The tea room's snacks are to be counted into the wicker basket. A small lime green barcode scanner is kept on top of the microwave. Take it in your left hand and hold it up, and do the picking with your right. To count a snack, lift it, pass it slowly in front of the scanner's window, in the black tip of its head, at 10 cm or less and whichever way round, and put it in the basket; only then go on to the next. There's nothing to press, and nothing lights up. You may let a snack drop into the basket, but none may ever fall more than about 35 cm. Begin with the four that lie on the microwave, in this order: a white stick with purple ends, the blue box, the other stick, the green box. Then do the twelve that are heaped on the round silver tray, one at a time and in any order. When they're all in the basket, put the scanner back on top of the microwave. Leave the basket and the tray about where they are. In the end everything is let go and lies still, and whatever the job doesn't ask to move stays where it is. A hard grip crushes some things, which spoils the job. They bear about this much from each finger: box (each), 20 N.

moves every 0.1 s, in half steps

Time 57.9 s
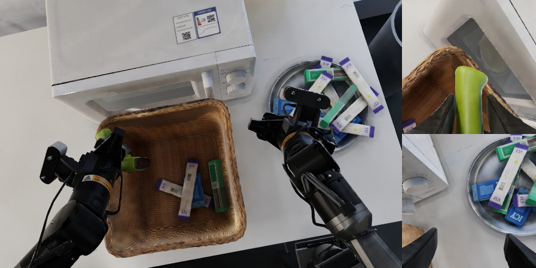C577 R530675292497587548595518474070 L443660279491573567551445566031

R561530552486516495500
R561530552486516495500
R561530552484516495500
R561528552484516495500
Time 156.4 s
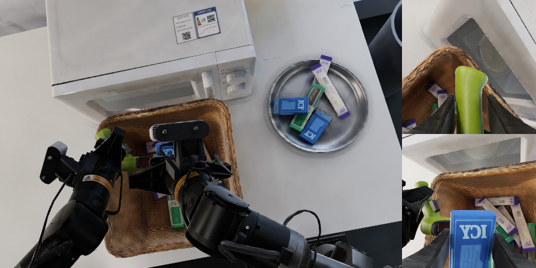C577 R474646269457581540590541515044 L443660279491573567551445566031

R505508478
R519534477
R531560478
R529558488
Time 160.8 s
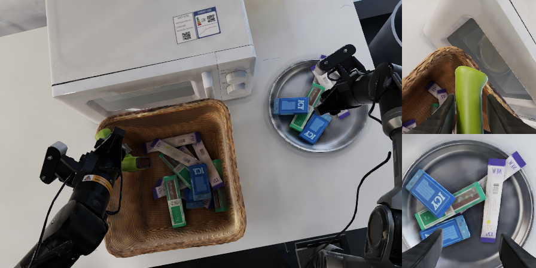C577 R562693313487597522587501550059 L443660279491573567551445566031

R519514515500498498500
R519514513
R519514513500498498500
R519512513
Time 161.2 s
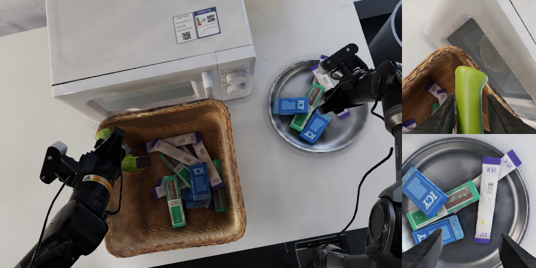C577 R565695315487597522586500551059 L443660279491573567551445566031

R513510511
R510506509
R506504506
R506504506
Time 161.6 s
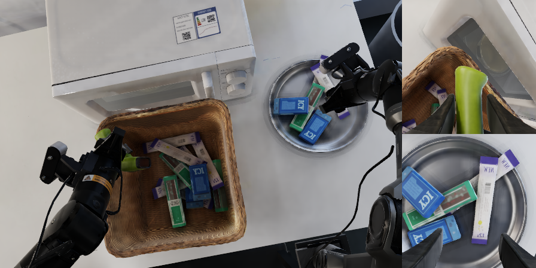C577 R565695315488597522586499551059 L443660279491573567551445566031

R506504504
R506504504
R504504504
R502502502
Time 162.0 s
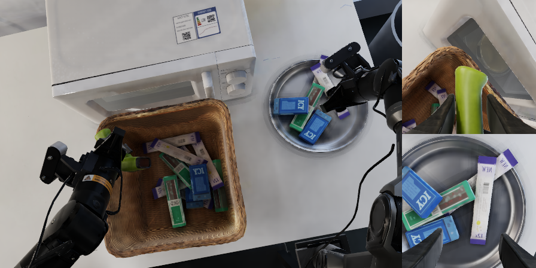C577 R566696316488597522586499551059 L443660279491573567551445566031

hold
hold
hold
hold
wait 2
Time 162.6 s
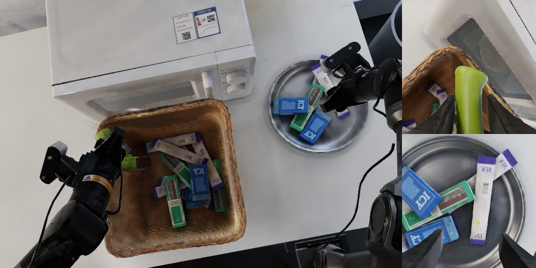C577 R566696316488597522586499551059 L443660279491573567551445566031

hold
hold
hold
hold
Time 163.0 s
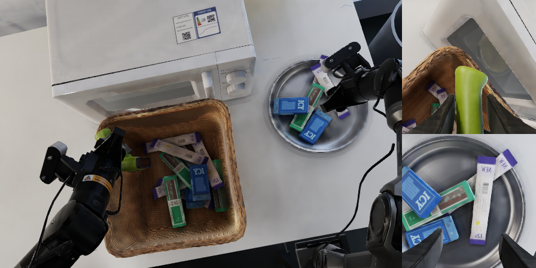C577 R566696316488597522586499551059 L443660279491573567551445566031

hold
hold
hold
hold
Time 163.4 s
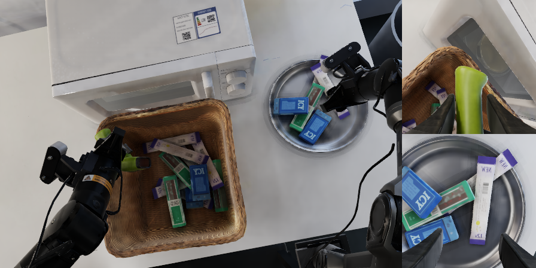C577 R566696316488597522586499551059 L443660279491573567551445566031

hold
hold
hold
hold
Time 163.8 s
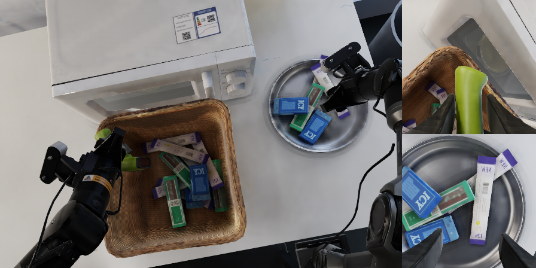C577 R566696316488597522586499551059 L443660279491573567551445566031

hold
hold
hold
hold
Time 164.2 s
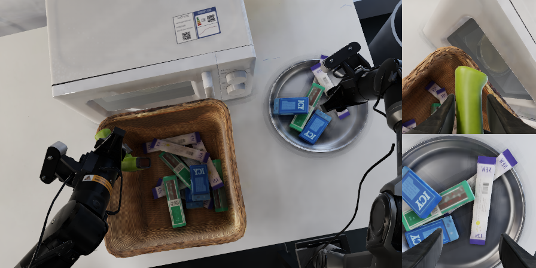C577 R566696316488597522586499551059 L443660279491573567551445566031

hold
hold
hold
hold
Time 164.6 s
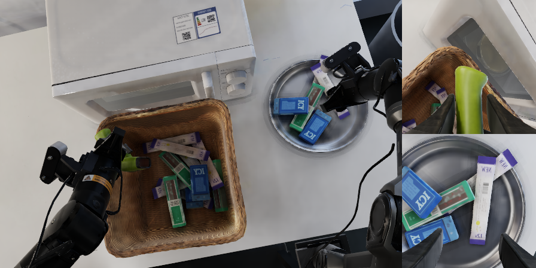C577 R566696316488597522586499551059 L443660279491573567551445566031

hold
hold
hold
hold
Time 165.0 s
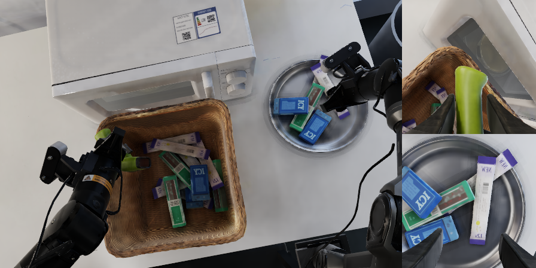C577 R566696316488597522586499551059 L443660279491573567551445566031

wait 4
R508530506496500496495
R513558513492500496495
R515566515492502496494
R513572517494502496494
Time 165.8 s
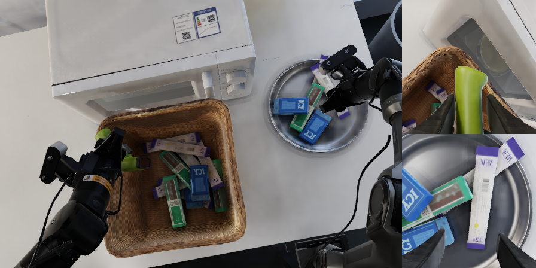C577 R567703317489598518586501551053 L443660279491573567551445566031

R513576521496502494494
R511566519496502496495
R505554514
R499544512
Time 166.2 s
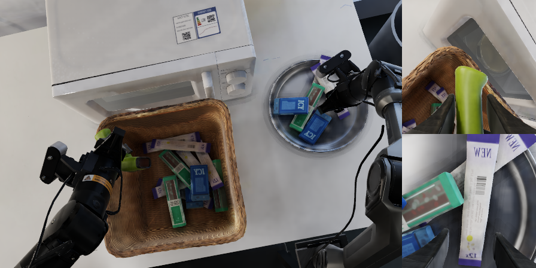C577 R570715318491599514586501551046 L443660279491573567551445566031

R495536512
R495532510
R494522504502500500495
R494512500500500500495
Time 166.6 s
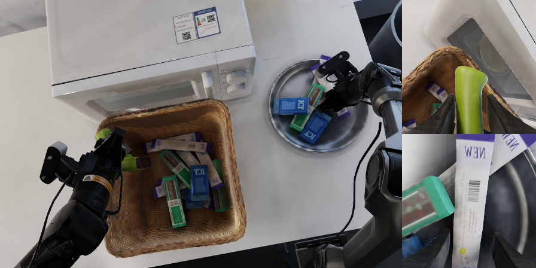C577 R570719320492599515587499550044 L443660279491573567551445566031

R494506498500500500494
R492506496500500500494
R492506496500500500494
R494506496500500500494
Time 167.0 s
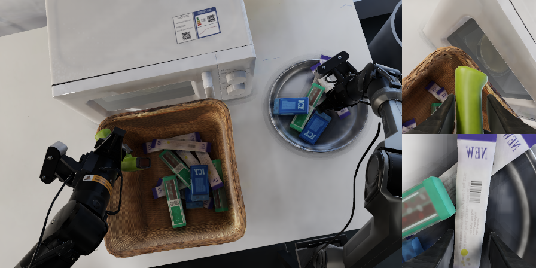C577 R570720320492598515586499550035 L443660279491573567551445566031

R494504498500500500494
R496502498500500500494
R498500500500500500494
hold
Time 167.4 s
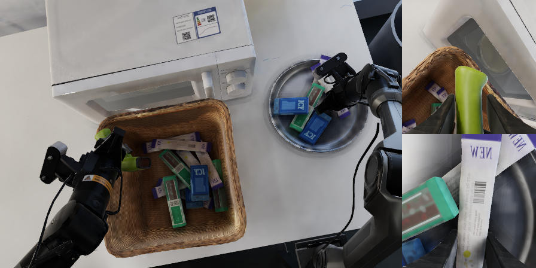C577 R570720320492598515586499551028 L443660279491573567551445566031

hold
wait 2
R502484498500500500495
R502470496500500500507
R502450496
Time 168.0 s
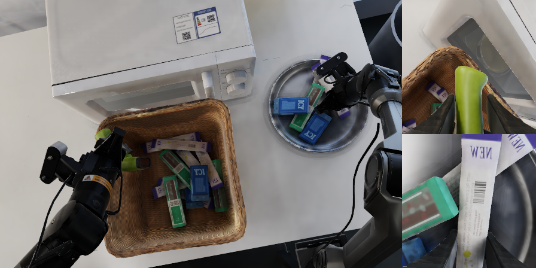C577 R569719320492598515586499551028 L443660279491573567551445566031

R500430498
R494406494502500502500
R486390491506500504500
R464386472510498509500
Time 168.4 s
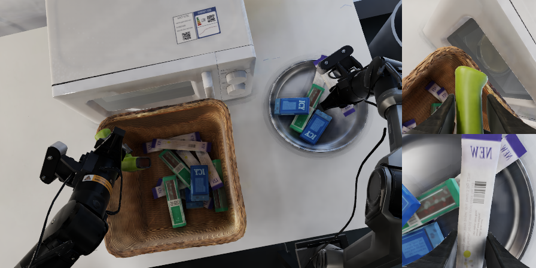C577 R568706318491598517586499551028 L443660279491573567551445566031

R442388457513498515500
R427394444515498521500
R418402435515496523500
R416404435515494523500
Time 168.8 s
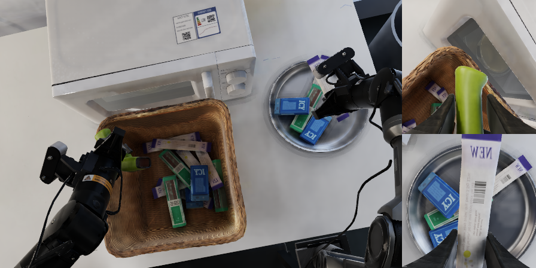C577 R558689310482595525586503551028 L443660279491573567551445566031

R416404435515494523500
R418402435515494523500
R418402433515496523500
R418404433515496523500
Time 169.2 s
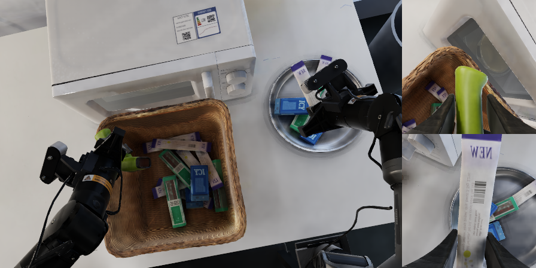C577 R545674300471590533583507555028 L443660279491573567551445566031

R418404433515496523500
R418406433515496523500
R418406431515496523500
R443436453509498517500
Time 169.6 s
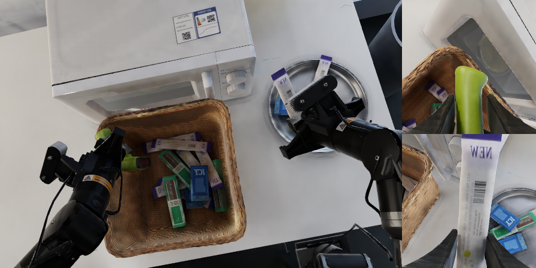C577 R532659290461583540581510557028 L443660279491573567551445566031

R470466472503500510500
R489486489500500506500
R496490494
R496490494
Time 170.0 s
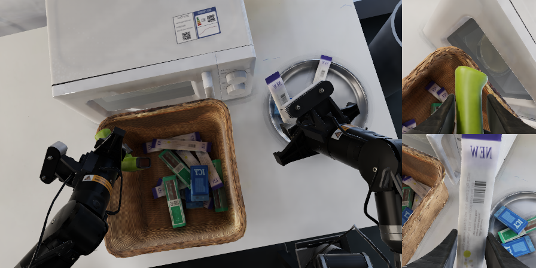C577 R530657288459582540581513557028 L443660279491573567551445566031

R496490496
R498490498
R500492500
R500494500
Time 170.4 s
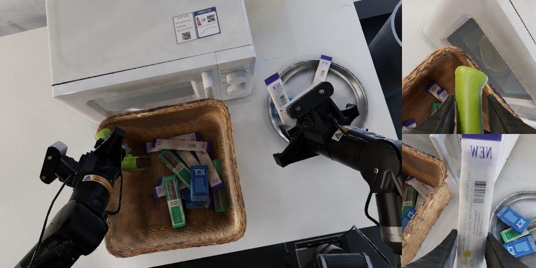C577 R530657288458581540581514557028 L443660279491573567551445566031

R500494502
R500496502
hold
hold
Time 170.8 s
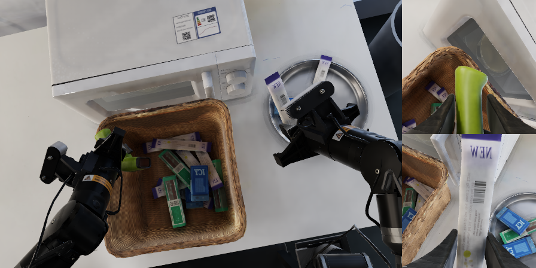C577 R530656288458581541581513558028 L443660279491573567551445566031

hold
R470498494502502502500
R442496491504506502500
R422496490504510504500
R420498491504512502500
